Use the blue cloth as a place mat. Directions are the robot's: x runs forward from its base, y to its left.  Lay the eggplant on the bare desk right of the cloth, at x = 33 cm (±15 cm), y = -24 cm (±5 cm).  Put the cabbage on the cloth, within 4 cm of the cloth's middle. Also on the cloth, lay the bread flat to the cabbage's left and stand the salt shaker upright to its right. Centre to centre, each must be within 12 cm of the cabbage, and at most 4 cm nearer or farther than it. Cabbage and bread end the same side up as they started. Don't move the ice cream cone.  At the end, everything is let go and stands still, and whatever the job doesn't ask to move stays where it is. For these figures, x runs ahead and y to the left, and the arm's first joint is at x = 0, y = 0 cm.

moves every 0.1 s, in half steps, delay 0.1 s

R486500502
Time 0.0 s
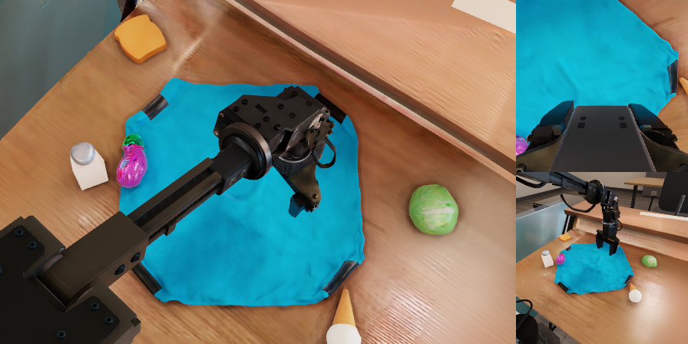C568 R505669314494600494441502581056

R473500508
R441502514502506498500
R414496524503508496500
R385492530505508495500
R367492534507510495500
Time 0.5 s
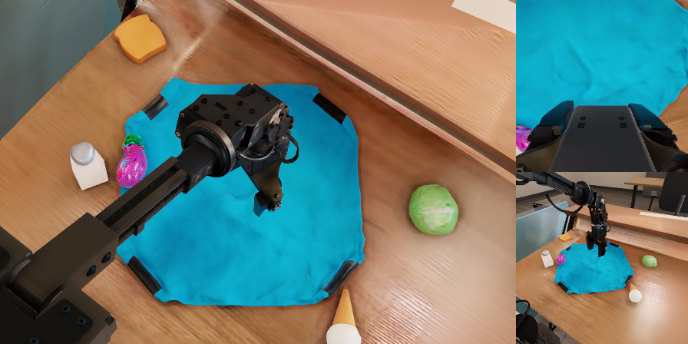C568 R493670315494600493447503585056

R359492535507510495500
R355492536507508495500
R363496532505506495500
R369498530505504495500
R392504525506502497500
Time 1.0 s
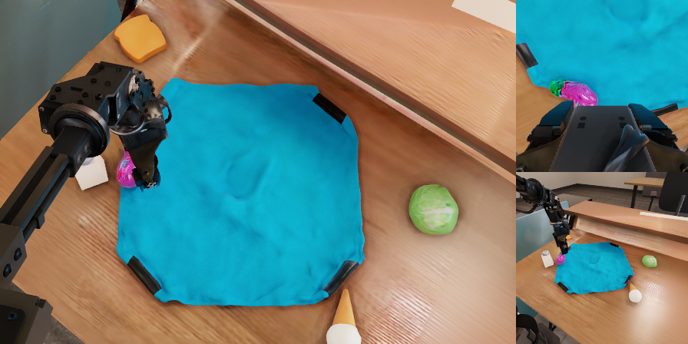C568 R465669322498600496459503591056

R408506520504498499500
R442514516
R463524511
R483516508
R492508503
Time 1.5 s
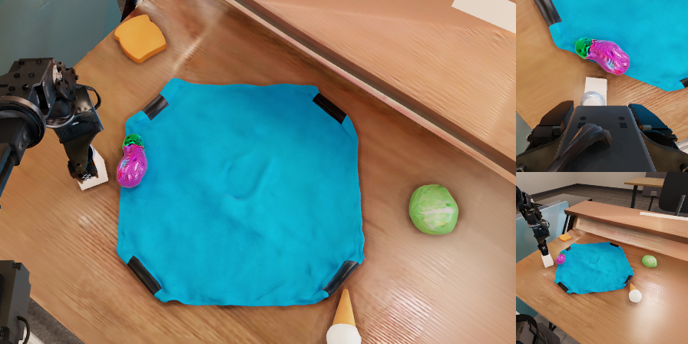C568 R447671325500600498461502592056

R497502504
R497502504
R497502504
R496502503
R499500504
R498500502
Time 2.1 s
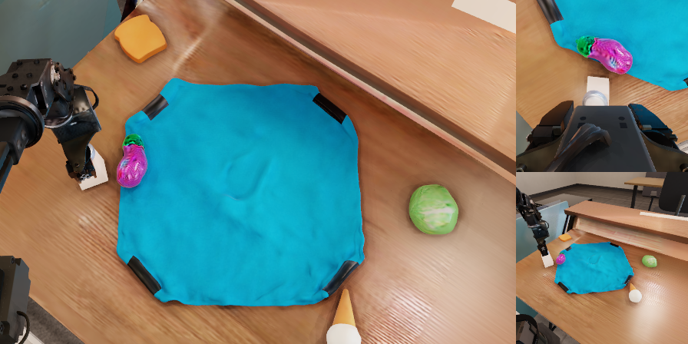C568 R447672326500600498461502592056

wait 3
R498512500
R498522502
R496532503500502500500
R498542500
R497540496
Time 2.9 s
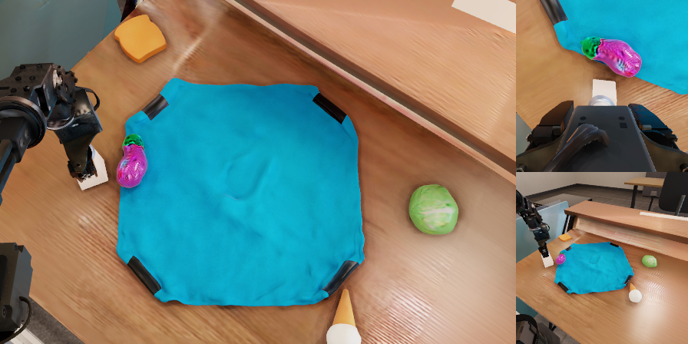C568 R446676327499600500462499592056

R499534494
R499522496
R502514498
R502508498500500500460
R502504498500500500460
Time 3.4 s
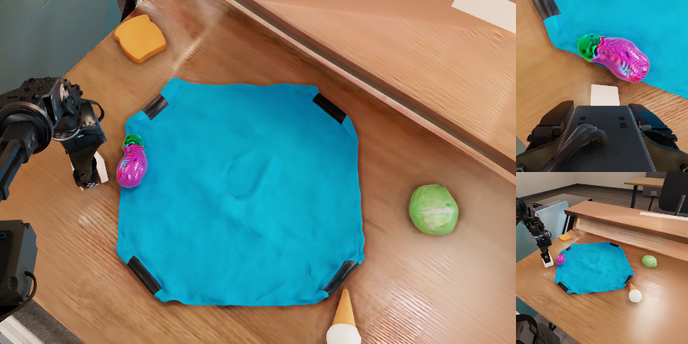C568 R446682327499600500462500592056

R502502498498500500460
R502500498498500500470
R500500498500500500470
R500502498500500500470
R502484498
R502468498
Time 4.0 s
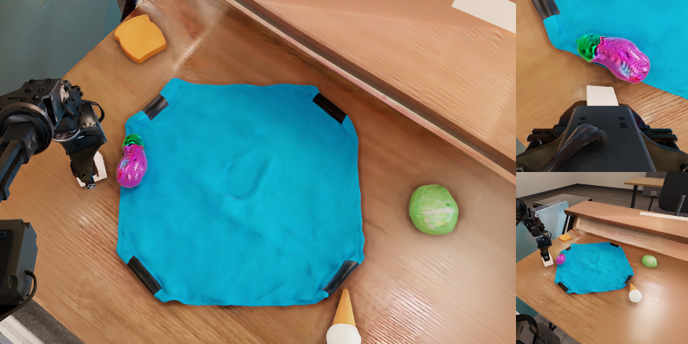C568 R446682327499600500462500592031

R500460500
R501454504
R499466506
R499480504
R501488504
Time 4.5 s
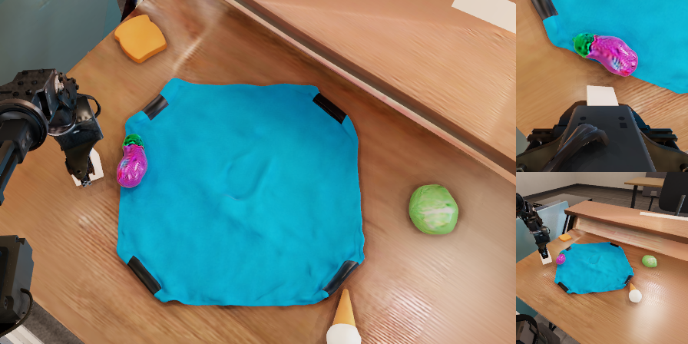C568 R446677326500600497462503592031

R501490504
R499490504
R499490504
R501492504
R500496502
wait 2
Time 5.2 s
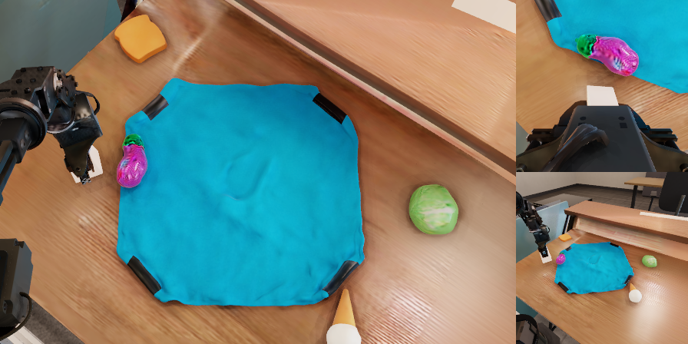C568 R446676326500600498462502592031

hold
R502486500
R502472500
R528456496
R553446489
R592468480
R624492473
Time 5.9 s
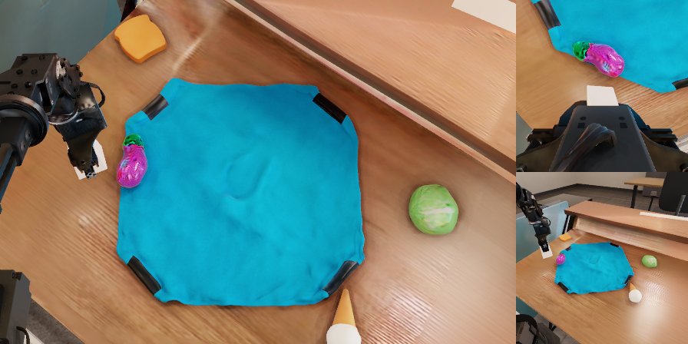C568 R452668324500600498458502591031

R637514468500508500490
R639526465500510500490
R636528464500510500490
R636526460498510500490
R624530463496510503490
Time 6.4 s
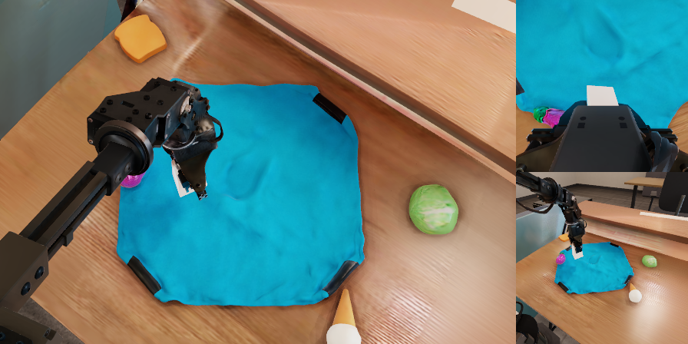C568 R482669318501600499457501590031

R615528468498510502490
R597532473500508502490
R584534477500506500490
R562538480498506502490
R546540484
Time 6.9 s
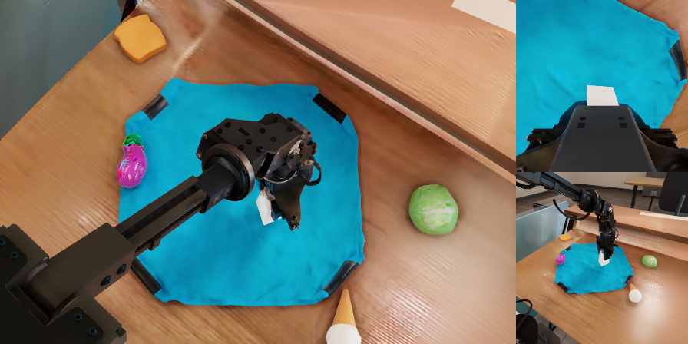C568 R505675312500600499460501592030

R527536490
R511532494
R504520499
R502512498
R502508498500500500525
